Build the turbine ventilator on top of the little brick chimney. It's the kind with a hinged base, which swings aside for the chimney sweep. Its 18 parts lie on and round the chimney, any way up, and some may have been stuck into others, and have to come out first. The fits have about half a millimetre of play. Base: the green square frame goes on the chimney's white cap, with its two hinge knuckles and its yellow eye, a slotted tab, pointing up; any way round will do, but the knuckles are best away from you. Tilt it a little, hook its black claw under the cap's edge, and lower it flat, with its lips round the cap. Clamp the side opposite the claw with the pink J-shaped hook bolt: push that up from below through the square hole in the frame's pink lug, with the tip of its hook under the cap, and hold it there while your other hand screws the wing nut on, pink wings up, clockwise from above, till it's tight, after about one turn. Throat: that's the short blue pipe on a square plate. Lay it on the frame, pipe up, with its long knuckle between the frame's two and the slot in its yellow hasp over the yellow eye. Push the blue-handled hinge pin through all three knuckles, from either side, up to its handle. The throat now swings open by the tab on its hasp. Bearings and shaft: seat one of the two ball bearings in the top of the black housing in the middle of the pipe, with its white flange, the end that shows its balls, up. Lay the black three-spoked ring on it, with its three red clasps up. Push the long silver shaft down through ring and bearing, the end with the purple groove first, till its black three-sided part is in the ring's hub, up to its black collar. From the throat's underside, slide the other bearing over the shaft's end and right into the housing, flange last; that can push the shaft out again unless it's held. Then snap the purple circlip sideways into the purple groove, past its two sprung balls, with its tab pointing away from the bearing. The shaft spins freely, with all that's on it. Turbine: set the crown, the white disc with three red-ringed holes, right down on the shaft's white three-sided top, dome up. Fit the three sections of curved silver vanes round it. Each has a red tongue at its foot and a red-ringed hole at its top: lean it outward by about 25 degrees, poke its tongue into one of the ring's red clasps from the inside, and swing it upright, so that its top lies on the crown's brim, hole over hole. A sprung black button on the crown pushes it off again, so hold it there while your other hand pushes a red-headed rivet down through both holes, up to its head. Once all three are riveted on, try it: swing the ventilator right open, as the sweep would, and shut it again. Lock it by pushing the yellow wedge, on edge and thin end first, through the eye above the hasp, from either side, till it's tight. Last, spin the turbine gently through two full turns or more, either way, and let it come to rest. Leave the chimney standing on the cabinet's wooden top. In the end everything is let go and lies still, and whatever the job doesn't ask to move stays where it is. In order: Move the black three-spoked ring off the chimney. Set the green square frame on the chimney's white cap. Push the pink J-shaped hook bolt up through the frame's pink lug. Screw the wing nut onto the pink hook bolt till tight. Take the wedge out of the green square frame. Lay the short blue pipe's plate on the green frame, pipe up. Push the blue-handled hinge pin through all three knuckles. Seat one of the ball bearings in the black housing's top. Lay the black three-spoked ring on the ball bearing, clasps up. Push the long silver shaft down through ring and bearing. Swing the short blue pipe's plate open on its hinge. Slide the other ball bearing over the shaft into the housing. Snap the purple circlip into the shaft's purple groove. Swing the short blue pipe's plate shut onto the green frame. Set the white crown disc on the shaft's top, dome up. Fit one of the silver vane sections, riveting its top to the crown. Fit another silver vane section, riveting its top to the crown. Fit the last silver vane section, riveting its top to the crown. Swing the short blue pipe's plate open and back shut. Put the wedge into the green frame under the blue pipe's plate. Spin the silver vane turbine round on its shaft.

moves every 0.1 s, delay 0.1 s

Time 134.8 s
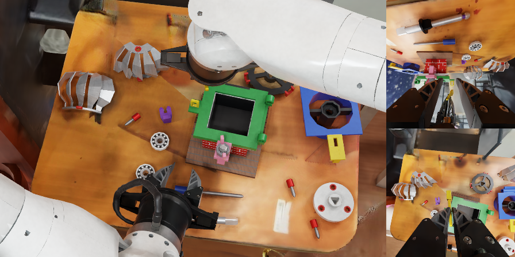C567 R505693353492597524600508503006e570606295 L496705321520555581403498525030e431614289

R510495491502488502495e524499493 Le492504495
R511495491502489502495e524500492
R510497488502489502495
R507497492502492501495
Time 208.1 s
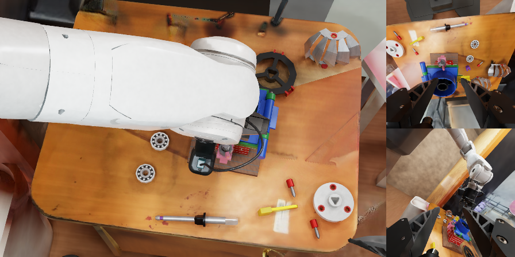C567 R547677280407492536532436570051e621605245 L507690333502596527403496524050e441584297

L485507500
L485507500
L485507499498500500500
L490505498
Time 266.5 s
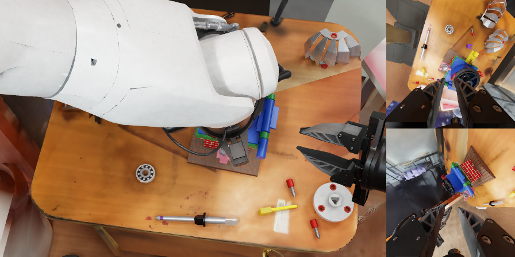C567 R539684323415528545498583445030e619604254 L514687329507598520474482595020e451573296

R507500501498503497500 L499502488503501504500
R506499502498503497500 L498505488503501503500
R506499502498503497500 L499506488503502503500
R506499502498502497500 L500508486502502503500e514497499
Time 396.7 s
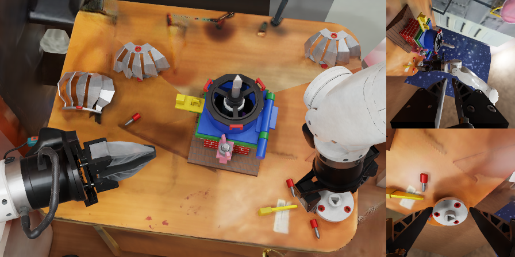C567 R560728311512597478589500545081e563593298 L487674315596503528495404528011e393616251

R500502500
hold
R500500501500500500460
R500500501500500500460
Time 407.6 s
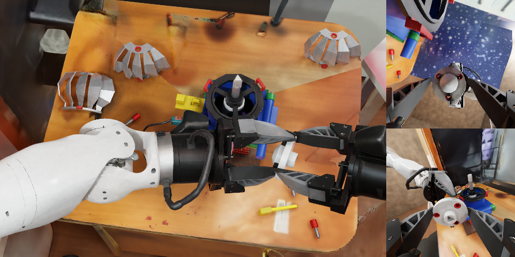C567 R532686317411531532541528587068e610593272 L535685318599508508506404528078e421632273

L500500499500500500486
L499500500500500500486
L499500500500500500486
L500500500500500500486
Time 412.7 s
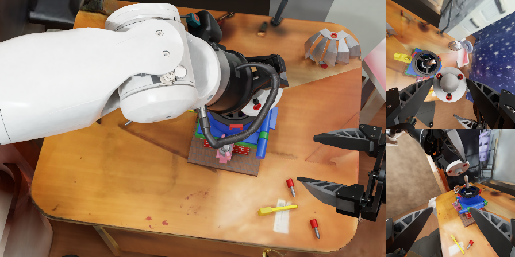C567 R541683314411531533542528586081e617592262 L524668336551580531584445502068e419601288

Re502502496 L494500509504499510490
L493501510504499512490
L494500510504499511490
L494501510504499510490
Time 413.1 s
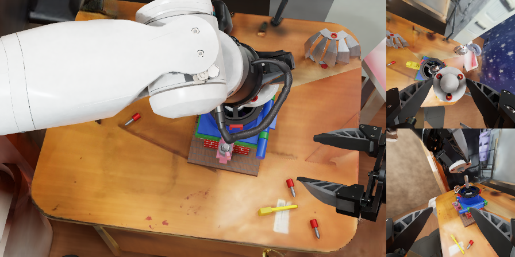C567 R541683314411531533542528586081e617592261 L522668339536586537592461500068e426597292

L494502509504499510490
L495501508504499509490
L495501507503499508490
L496501505502499505490
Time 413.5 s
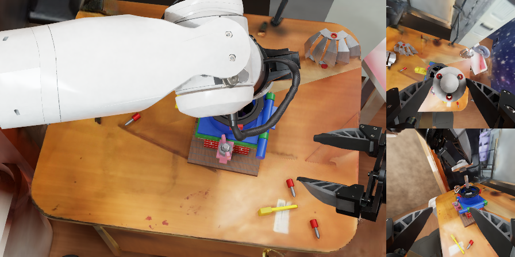C567 R541683314411531533542528586081e617592261 L520669342525588541596473499068e431595294

L496501505502499504490
L495502505502499506490
L496501505502499506490
L496501506503499506490
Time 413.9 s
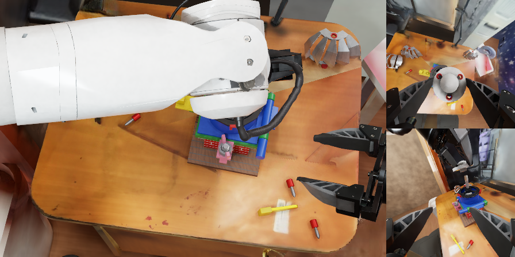C567 R541683314411531533542528586081e617592261 L519670343519588543598480499068e435594295

L496501506503499506490
L497502505502499506490
L496501504501499503490
L496501504502499503490
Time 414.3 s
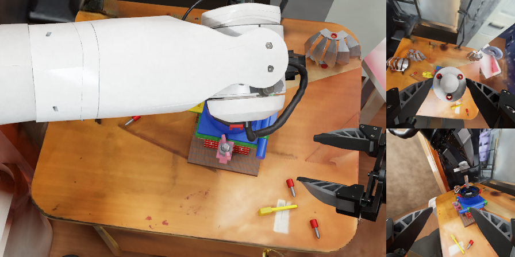C567 R541683314411531533542528586081e617592261 L519670344512588546599486499068e439593296

L496501505502499505490e509493502
L497502504502500506490e512492503
L496501505503499506490
L495502505503499506490
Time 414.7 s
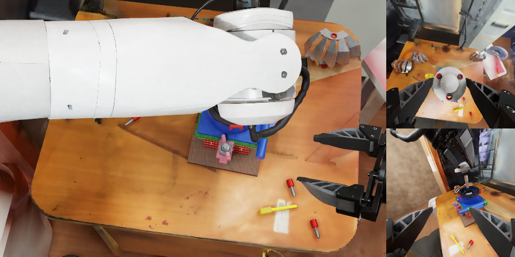C567 R541683314411531533542528586081e617592261 L518671345505587549600494499068e443591297

L496501505502499506490
L496501505501499505490
L498500503
L497500502
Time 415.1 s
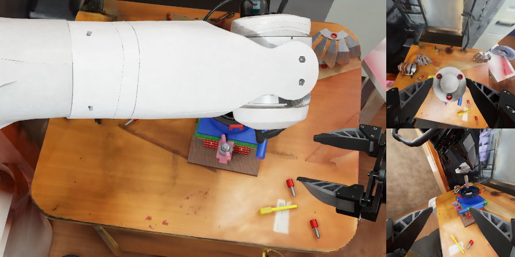C567 R541683314411531533542528586081e617592261 L517672346500587550600500500068e446591298

L498500501
L498500501
L498500501
L497500502
L497500502
L498499501
L498499501
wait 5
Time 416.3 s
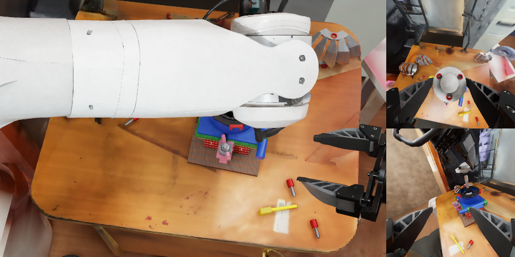C567 R541683314411531533542528586081e617592261 L517672346500586550600500500068e446591298

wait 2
L501502500
L501504500
L501505500
L502505500
L502504500
L502504500500499500490e507496501
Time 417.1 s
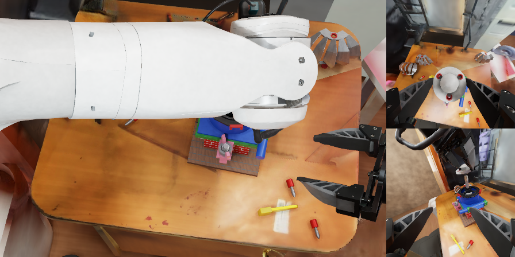C567 R541683314411531533542528586081e617592261 L517673346499587550600501500068e446591298

L502504500e507495501
L502500502
hold
L502501500
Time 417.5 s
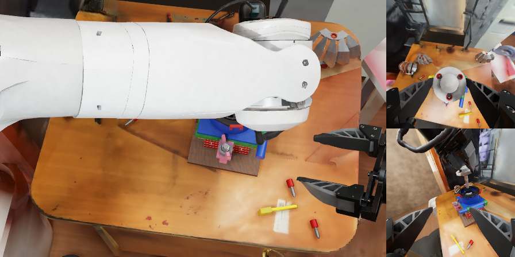C567 R541683314411531533542528586081e617592261 L517674347499587550600501501068e448590298

L502503500
L502504500
L501504500
L501504500
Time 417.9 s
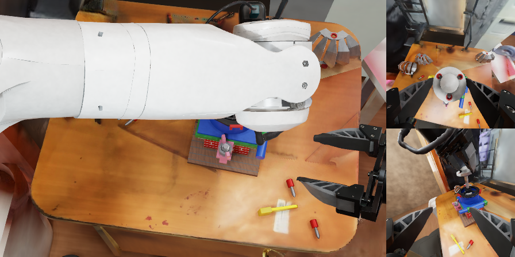C567 R541683314411531533542528586081e617592261 L517675346499587550600501501068e448591298

L501504500
L502503500
L502502500
hold
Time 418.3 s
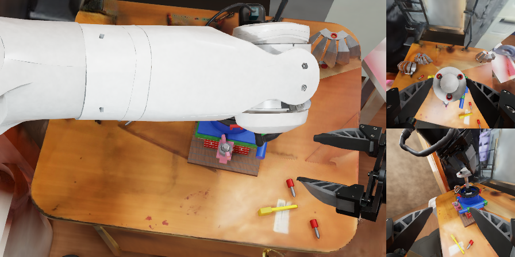C567 R541683314411531533542528586081e617592261 L517676346499587550600501501068e448591298

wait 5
L500501500
L500503500
L500504500
L500504500
L500503500
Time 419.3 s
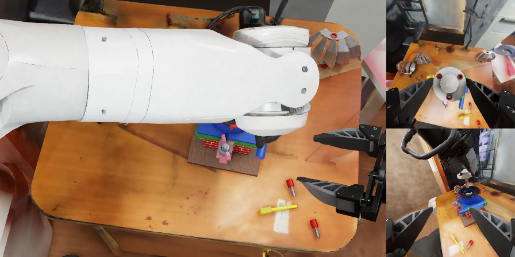C567 R541683314411531533542528586081e617592261 L517677347499587550600501501068e449592298

L500503500
L500504500
L500504500
L500504499
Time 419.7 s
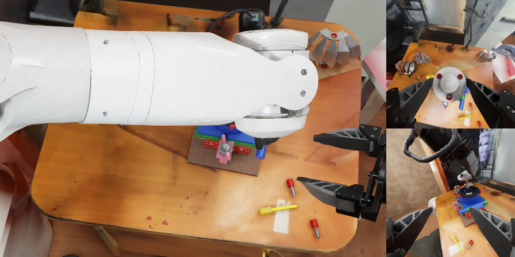C567 R541683314411531533542528586081e617592261 L517679347499587550600501501068e449593298

L500503500
hold
L500502499
L500502499
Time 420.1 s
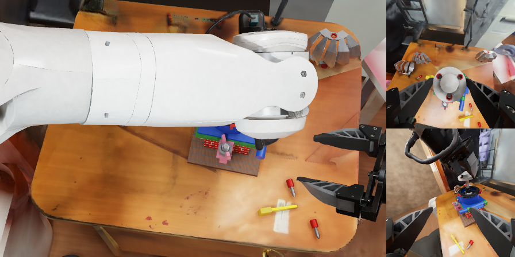C567 R541683314411531533542528586081e617592261 L517679347499586551600500501068e449593298

L500502498
L500502498
L499502499
L499502499
L500502498
L500502498
L499502499
L499502499
L499502498
L500502498
R502505498499503498460 L499502499499500500514
R503511495498507495460 L499502499499500500514
R503512492497509494462 L499501499499500500510
R501508494498506496481
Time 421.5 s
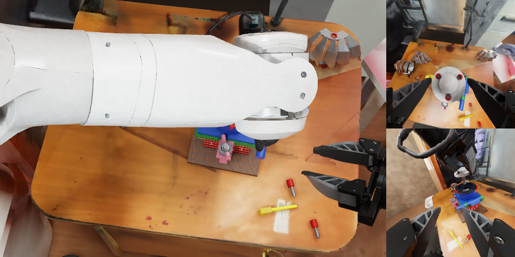C567 R542687313416538540551527581036e618592259 L517680346499587550600500501081e449593298

R501508495499505497493 L500497499
R502511495498507496500 L500494497
R502513491497507496500 L500492497
R502513491498507496500 L500491497
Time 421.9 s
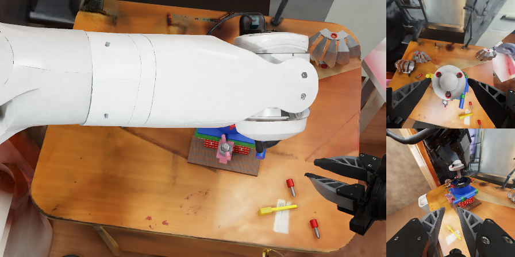C567 R543691312423543547560525576029e619592258 L518679345499587549600501501081e449593298

R501509493498505497500 L499493498
R500509492498504498500 L499491497
R502511494498505497500 L499488495
R502513491498506496500 L501485494
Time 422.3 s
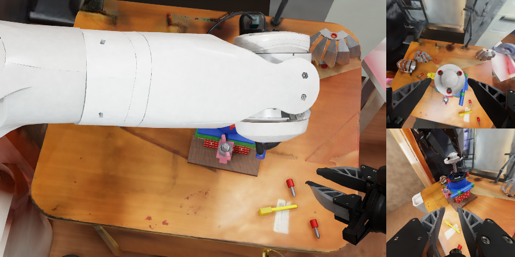C567 R545695310428547551567524571029e619593257 L517677344499587549600501501081e448591298

R502513492498506496500 L500485493
R500512491498505497500 L500486494
R501512492498505497500 L500492497e499487500
R501513492498506497500 L500496500e501488500
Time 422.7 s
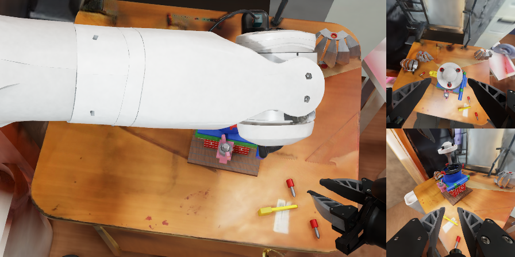C567 R546701307437553557575521563029e618595258 L517672341499587549600500501081e447588298

R501513492498506496500 L499498501
R500513491498505496500e499508500
R501512492498505497500e499509500
R501507495498503499500
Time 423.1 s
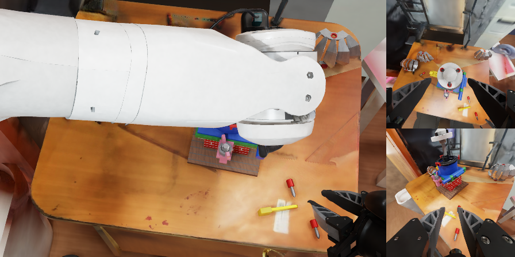C567 R548706305446558561581517555029e618598260 L517672341499587549600500501081e447586298

R500507495498504498500
R501511495499506497500
R500513491498506497500 Le501493500
R502513492498505496500 Le501493500
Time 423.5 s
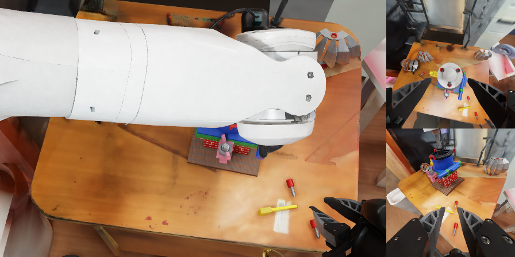C567 R549710303453562564586515549029e616600261 L517671341499587549600500501081e447586298

R501511493498505497500
R499506495499503499500
R499506495499503498500
R501508496499505497500
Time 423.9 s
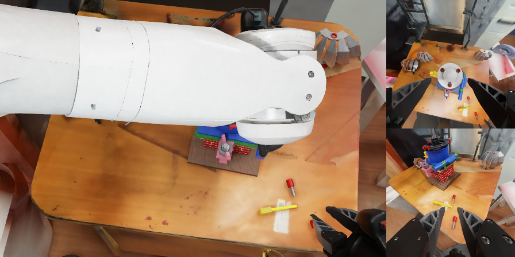C567 R551714302460564565590512543029e614603263 L517671341499587549600500501081e448585298

R499508494498504498500
R500508494498504498500
R501507496499504498500
R500506496499504498500
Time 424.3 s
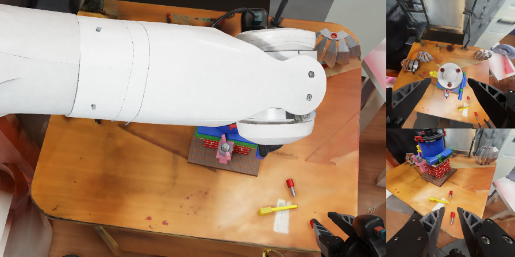C567 R551717300467567566592509537029e613606265 L517671341499587549600500501081e448585298

R500506496499503498500
R499504497499502499500
R501504497499503499500
R501504498499503498500
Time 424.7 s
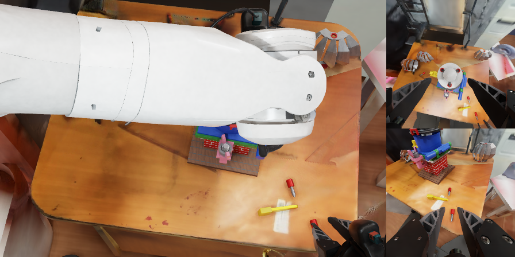C567 R552719299471568567594507533029e611608266 L517671341499587549600500501081e448585298

R500504497499502498500
R499504498499502499500
R500504497499503499500
R501503498499503498500
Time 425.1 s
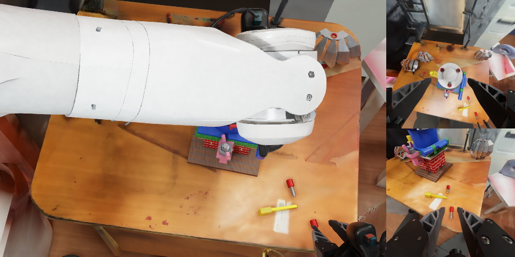C567 R552721298476570567595505529029e610610267 L517671341499587549600500501081e448584298

R500504498 Le501495500
R499503498499502499500 Le501495500
R501504498499503498500
R500503498500503499500
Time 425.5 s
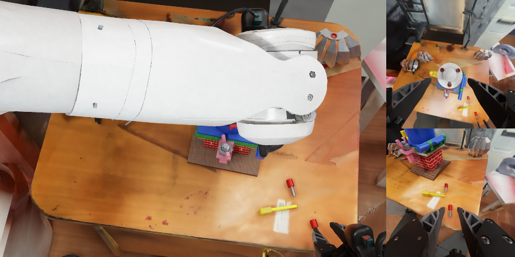C567 R553722298480571567597503526029e609611268 L517671341499587549600500501081e448583298

R500503497500502499500
R501504498499502498500
R500503499
hold
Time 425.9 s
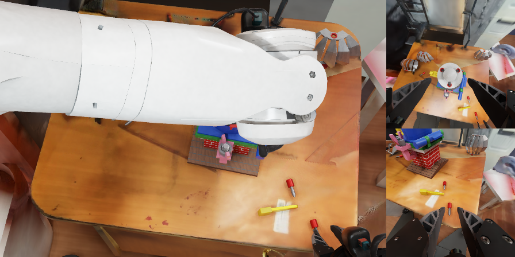C567 R553723297483572567597501523029e608613268 L517671341499587549600500501081e448583298

hold
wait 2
R499507505
R498511510501501500500
R497511510
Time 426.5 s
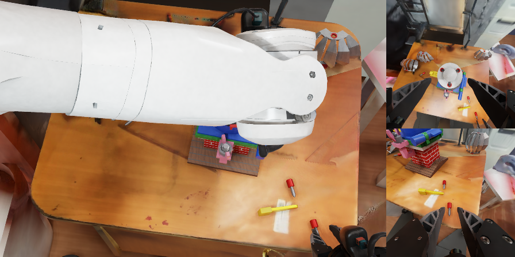C567 R553725298484572567597501523029e607614269 L517671341499587549600500501081e448583298

R497509507
R498507506
R499505505
R499504503
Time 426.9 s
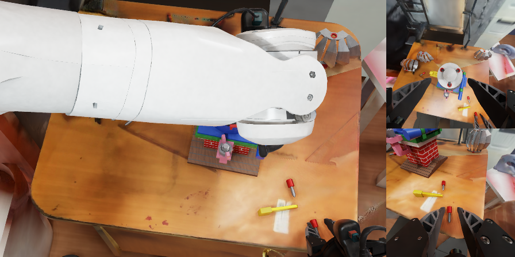C567 R552729302484572568597501522029e604617270 L517671341499587549600500501081e448583298

R498504503501500501500
R498504504
R499505503
R499503502
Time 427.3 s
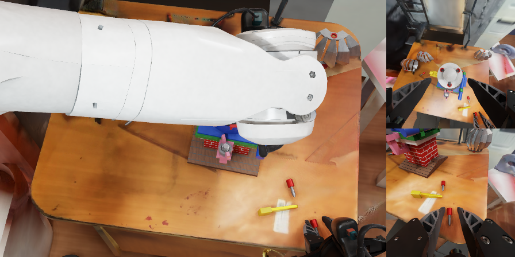C567 R551731303483571569597501522029e603618271 L517671341499587549600500501081e448583298

R499502501
R499502502
hold
hold
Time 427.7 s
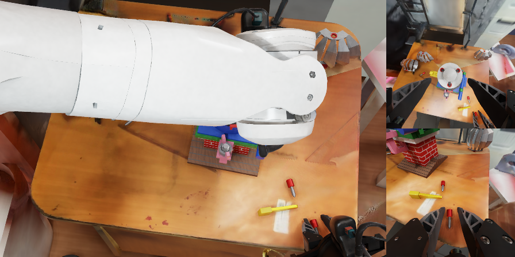C567 R551731304483571569598501522029e602619271 L517671341499587549600500501081e448583298

R500500499500500500471
R500500499500500500471
R500500499500500500486
R500500499500500500490
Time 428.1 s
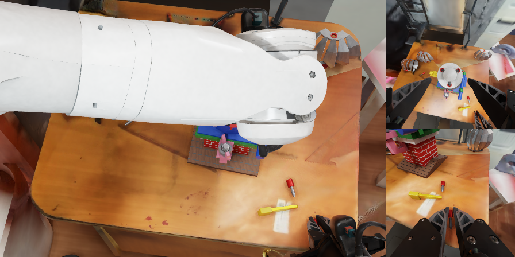C567 R551731304483571569598501522011e603619271 L517671341499587549600500501081e448583297

R500500499500500500490
R500500499500500500490
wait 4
R499494500500499500490 L500501496500501496493
R498488500501498501490 L499502493499502492493
R498485503502498502490 L498503490497502491486
R498485503502498501490 L500503489497502491486
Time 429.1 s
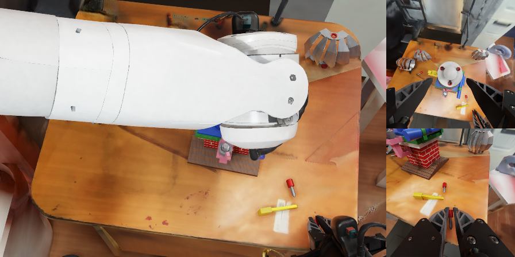C567 R551728303481570569597502524011e604616270 L516672339508587548600491499070e442584297

R496486504503495503490 L500504487498502491486
R494487504503492504490 L499505485497502490486
R495488504504491504490 L498505484497502489486
R496491504503494503490 L499503490498501493486
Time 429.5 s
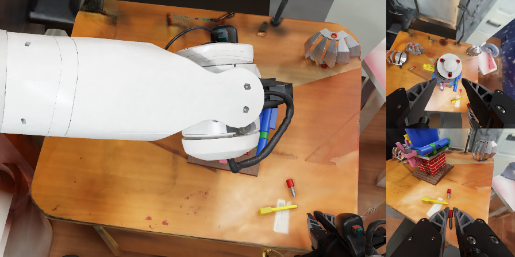C567 R548722304470565570594506534011e607613269 L516673335522587545597477498048e432586294

R497493504503495503490 L499503489498502494486
R493491506504493504490 L499504487498502491486
R494490507505492504490 L497505485497502491490
R496491506504493503490e507497492 L498505486497502492495
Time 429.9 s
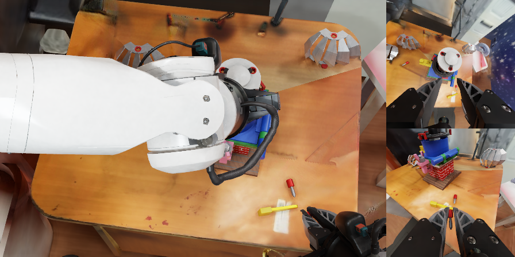C567 R545719305460560569589510544011e609611268 L515675330533585542594466496030e424589291

R496491506504493503490e508497491 L498505487498502492500
R493490507505492504490 L497506485497502492500
R492489507505491504490 L497506484497502491500
R494490506504493504490 L498504487498502492500
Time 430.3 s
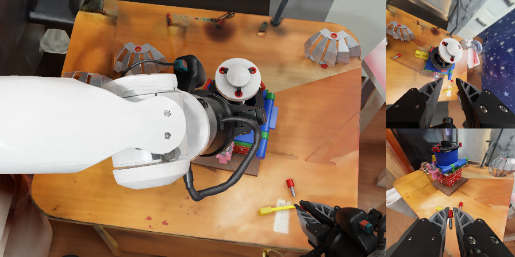C567 R541715306448554567583512555011e610610266 L514676325545581538588453495028e416592287

R495490507504493504490 L497505487497502493500
R493490506504492504490 L498504487497502492500
R493489508504492503490e505499493 L497505487497501491500
R493489507504492503490e505500492 L498505487498501492500
